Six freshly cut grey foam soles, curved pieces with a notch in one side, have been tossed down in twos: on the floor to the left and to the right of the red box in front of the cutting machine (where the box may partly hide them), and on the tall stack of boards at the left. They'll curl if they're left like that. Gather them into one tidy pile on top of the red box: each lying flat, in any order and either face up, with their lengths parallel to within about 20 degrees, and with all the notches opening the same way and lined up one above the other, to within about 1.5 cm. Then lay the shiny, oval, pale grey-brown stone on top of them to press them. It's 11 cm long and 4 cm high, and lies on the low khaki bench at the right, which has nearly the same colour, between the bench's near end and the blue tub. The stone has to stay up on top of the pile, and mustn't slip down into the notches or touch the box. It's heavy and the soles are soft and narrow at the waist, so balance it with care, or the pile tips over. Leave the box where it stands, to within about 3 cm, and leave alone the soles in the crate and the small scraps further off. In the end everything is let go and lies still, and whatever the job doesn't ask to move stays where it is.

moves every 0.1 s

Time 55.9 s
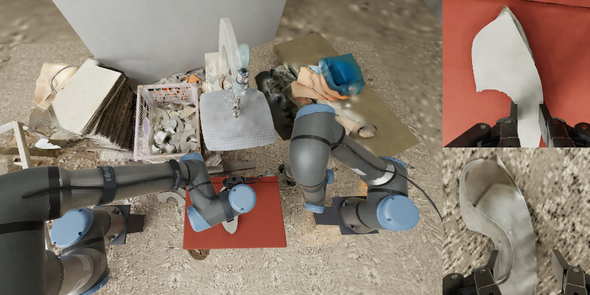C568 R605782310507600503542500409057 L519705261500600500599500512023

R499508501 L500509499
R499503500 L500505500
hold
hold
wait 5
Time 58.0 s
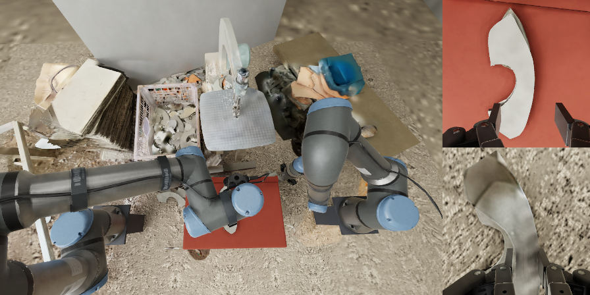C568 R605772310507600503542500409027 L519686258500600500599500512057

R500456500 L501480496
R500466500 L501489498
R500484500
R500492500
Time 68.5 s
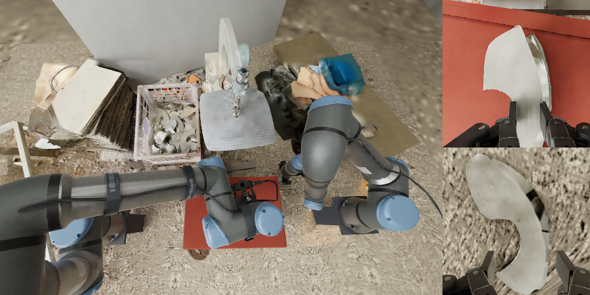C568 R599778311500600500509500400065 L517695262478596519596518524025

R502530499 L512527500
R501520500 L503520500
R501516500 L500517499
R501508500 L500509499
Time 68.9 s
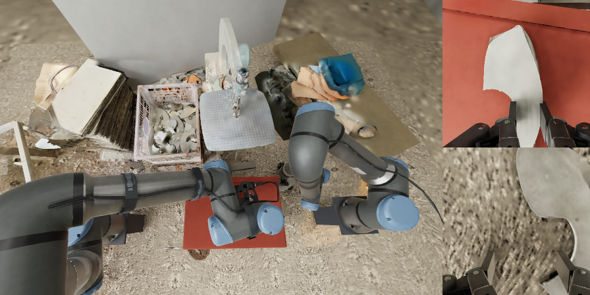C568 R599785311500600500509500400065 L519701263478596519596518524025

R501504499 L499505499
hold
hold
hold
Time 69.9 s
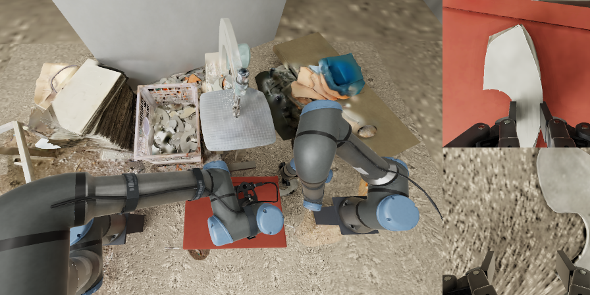C568 R600779310502600500509500400065 L518702262478596519596518524025

R510486477502496492500
R514495471502495490500
R513497471502494489500
R514499471502494489500
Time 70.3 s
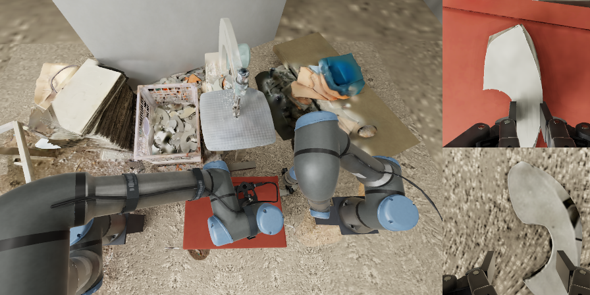C568 R605777300514599503516501401065 L518702262478596519596518524025

R514499470502495489500
R513503472501495490500
R513510474501496490500
R509517484500497494500
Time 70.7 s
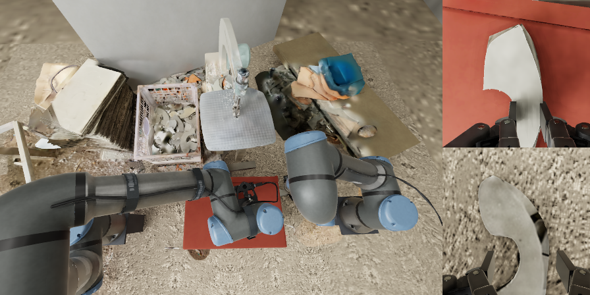C568 R609778290526597506521500402065 L518702262478596519596518524025

R504521492501499497500
R500519499
R500515500
R499507500
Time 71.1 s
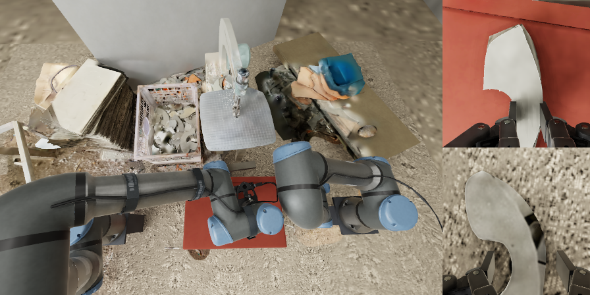C568 R610784289527596506522500402065 L518702262478596519596518524025

R499503500
hold
hold
R499500499500500500460 L500500500500500500533
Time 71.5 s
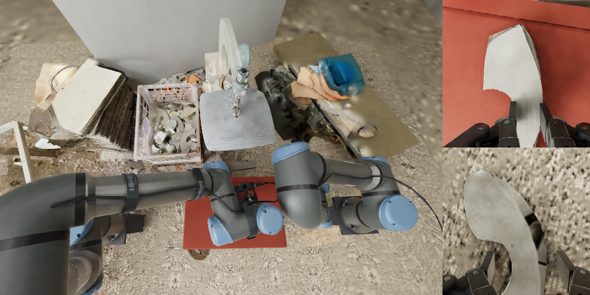C568 R610785289527596506522500402065 L518702262478596519596518524025

R499500498500500500460 L500500500500500500533
R499500498500500500460 L500500500500500500533
R499500499500500500460 L500500500500500500525
R500500500499500500461 L500495500500500500513
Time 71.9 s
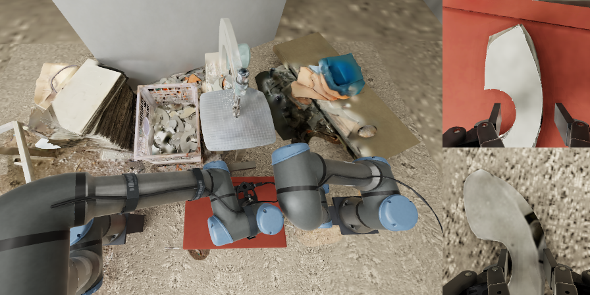C568 R610785289527596507522500402039 L518702262478596519596518524058

R500500500499500500461 L500490500
R500495500500500500461 L501476499
R500490500 L502466499
R500479500 L503452494
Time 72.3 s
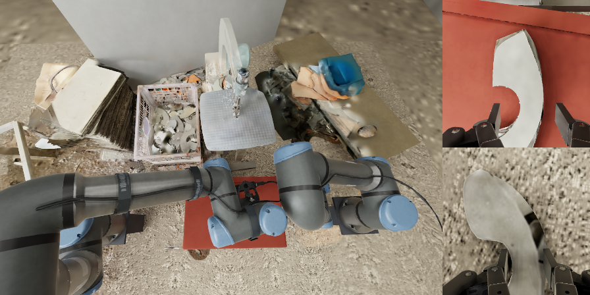C568 R610783288527596506522500402039 L518694262477595519595518524058

R501472500 L503445491
R501460501 L504449490
R501453502 L503460493
R500457502 L501480497
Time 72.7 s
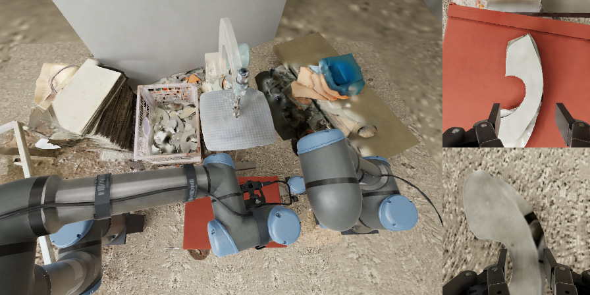C568 R610769289527596506522500402039 L519679259477596519595518524058

R500466501 L501490499
R501483501 L500498500
R502492501 L500498500
R502500501
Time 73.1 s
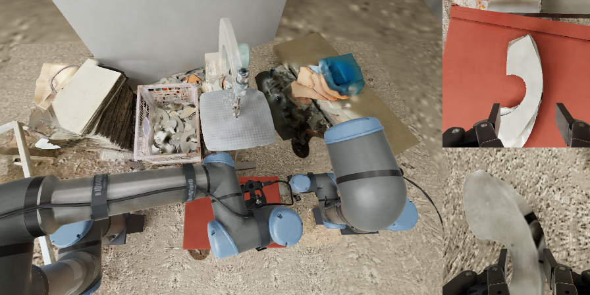C568 R609762289527596506522500402039 L519678259477596519595518524058

hold
hold
hold
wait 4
R500487498499496501490 L488504503500496498530
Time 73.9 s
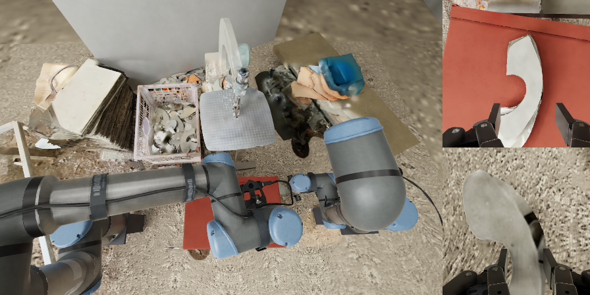C568 R610762289527596506522500402039 L519677259478596519595518524059

R499474495498491502490 L475508506501492496530
R496454492497485503490 L452515512502485492529
R494444490497482503490 L439519515502482491517
R493438489497480504490 L428523517502479489505
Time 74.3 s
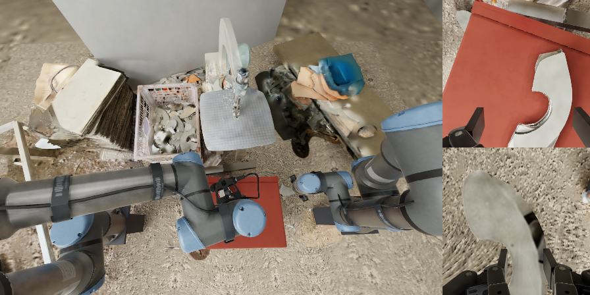C568 R609746286523597508539498408039 L502683263483597517591508541088

R494440488497480504490 L428524517501478489500
R494443488498481505490 L428526518501477489500
R493443488498481505490 L428527519500477490500
R487442487499479506490 L429529519500477490500
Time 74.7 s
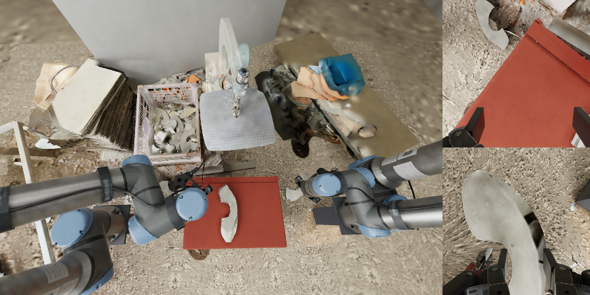C568 R608726282516598510560498420039 L476692269492599515576497565088

R482439485500477506490 L430530519499477490500
R469438482501475506490 L434537519498476490500
R459439481502473505490 L437542519497476491500
R445448480503473503490 L449554519496477493500
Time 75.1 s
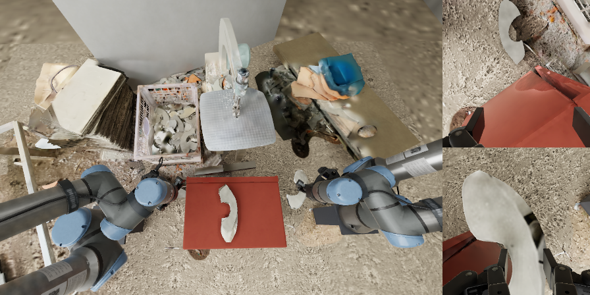C568 R599707277507599514580503439039 L455704274499599512556491582088

R438456480503474502490 L460561519495478494500
R431466481504477499490 L476565516495482496500
R429471482504478498490 L484563513495484498500
R427476483505479497490 L494561511495487500500
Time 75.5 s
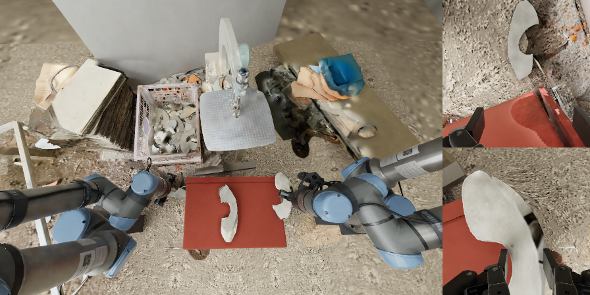C568 R573692269502598521595505470039 L444728281503600506532494594088

R427477483504479497490 L497562510495488500500
R431479483504481497490 L502561509496490501500
R437481484504482497490 L505561509497490502500
R452486488503487497490 L507549508497492502500
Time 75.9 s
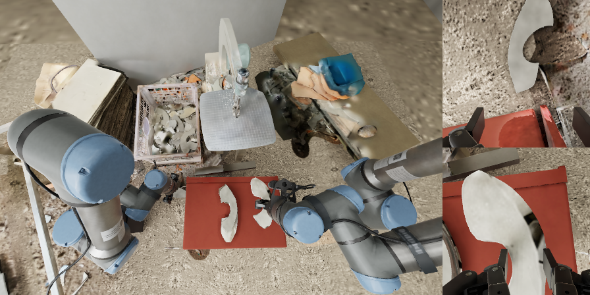C568 R549685264500597526600502493039 L444749285501600501519499598088

R464490491502490498490 L506538505498494502500
R482495496501495499490 L503519503
R492497498 L501509501
R498499499
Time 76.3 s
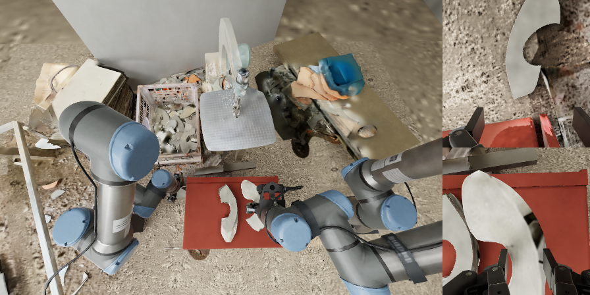C568 R542683262500596528600500500039 L446756286500600500516500599088

R499499499
hold
R499498499
R499498499
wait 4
R489504499 L498511500
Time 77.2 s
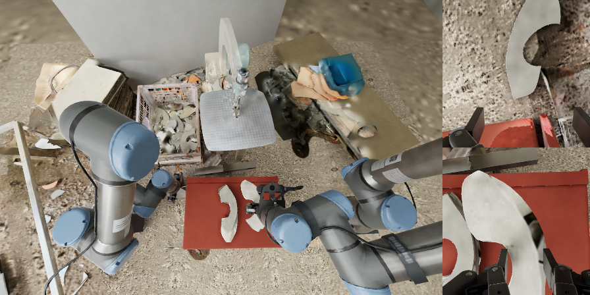C568 R542683262500596528600500500039 L445757286500600500516500599088

R477508499 L496522501
R458514499500501500490 L493540500
R449518499 L491550501
R451524499 L492553500
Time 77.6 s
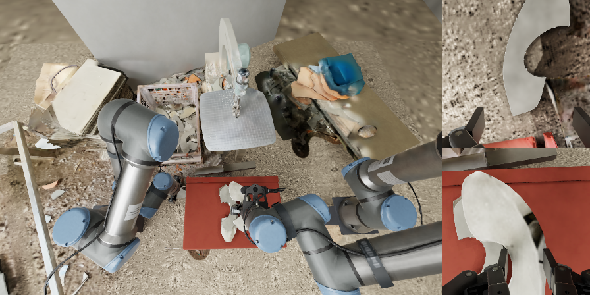C568 R527688261500596527600501499039 L443771286500600500516500599088

R461529499500501500490 L494548500
R478530500 L497536500
R488528500 L498529500
R498522500 L500519500
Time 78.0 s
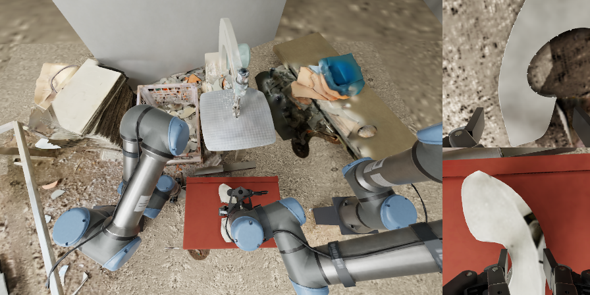C568 R519697261499596527600501498039 L442784286500600500516500599088

R500518501 L500515500
R501510501 L500508499
R501506501 L500504499
R502502501
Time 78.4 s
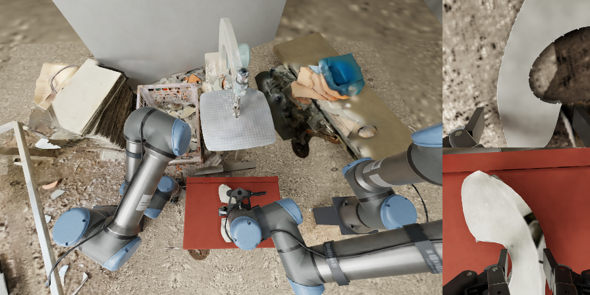C568 R519700261500596527600501498039 L442787286500600500516500599088

R501502501
R501502501
R501502501
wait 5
R500500500500500500530 L500499501500500500460
R500500500500500500530 L501499501500500500460
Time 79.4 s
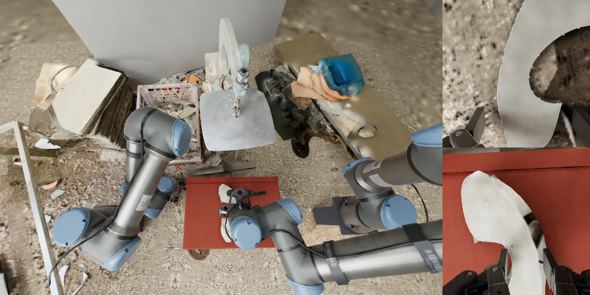C568 R519701261500596527600501498042 L442787286500600500516500599080

R500500500500500500530 L501499501500500500460
R500500500500500500522 L500500501500500500460
R500495500500500500510 L500500501500500500460
R500489500 L500499501500500500460
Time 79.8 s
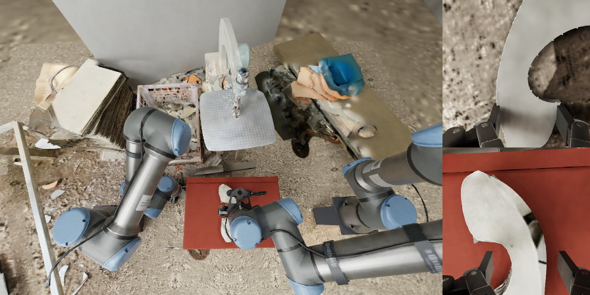C568 R520700261500596528600500498068 L442787286500600500516500599057

R500476499 L500495500500500500460
R499466497 L500490500
R498452493 L500480499
R498445489 L500472500
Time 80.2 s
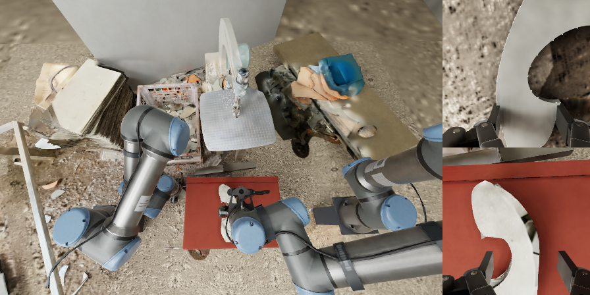C568 R520688260500596528600500498068 L442782287500600500516500599057

R498450489 L500460500
R499461491 L499453499
R500480495 L499457499
R499489497 L500465500
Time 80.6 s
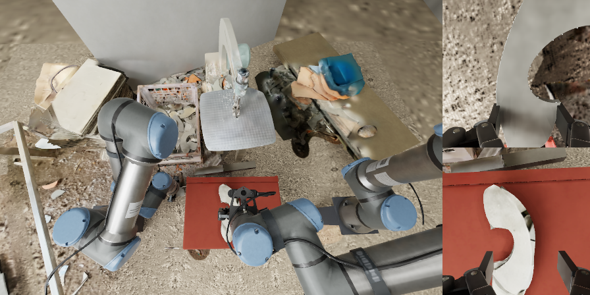C568 R519676257500596528600500498068 L442767286500600500516500599057

R500498499 L500483500
L500492500
hold
hold
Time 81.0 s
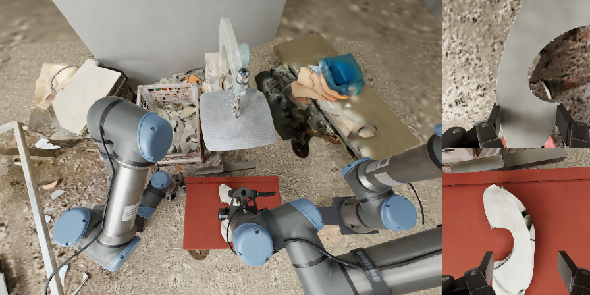C568 R519676257500596528600501498068 L442764287500600500516500599057

hold
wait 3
R512501507500502500520
R524503513499504501520
R546507526498508502520
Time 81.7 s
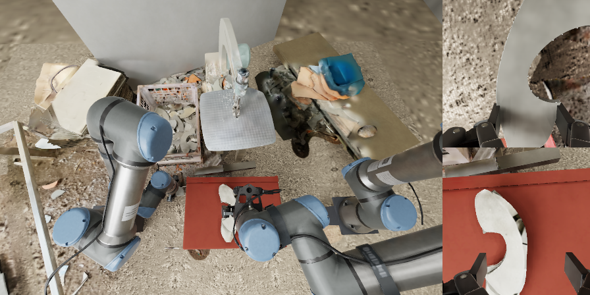C568 R525676260500596527600501495084 L442764286500600500516500599057

R557510532498510503508
R568511538498512503500
R568511538498512503500
R569511538497512503500
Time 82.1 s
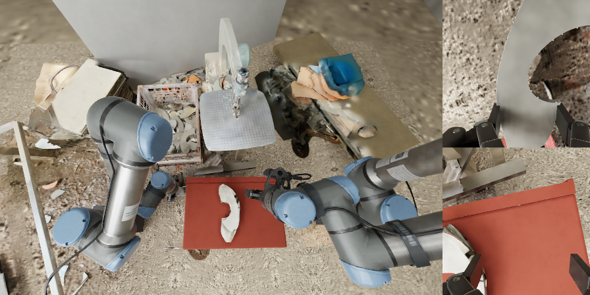C568 R548680273500597524598505481088 L442764286500600500516500599057

R569511538497512503500
R569511538497512503500 L500493499500496499490
R569511539497512502500 L499486498500491499490
R568512539497512502500 L499472497500483499490
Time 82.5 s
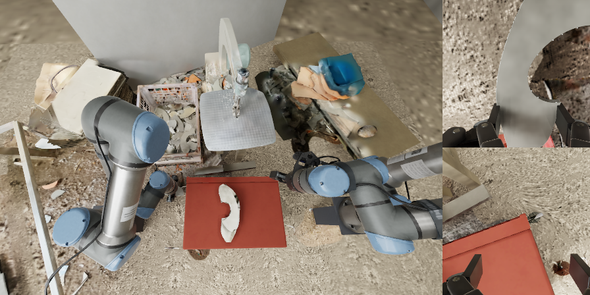C568 R572683287500598520594507466088 L442761286500600500509500600057

R569512538497512502500 L498464496500479500490
R570512538498512502500 L499455496501474500490
R569511538498512502500 L498453495501473499490
R569511538498512502500 L499453495501472499490
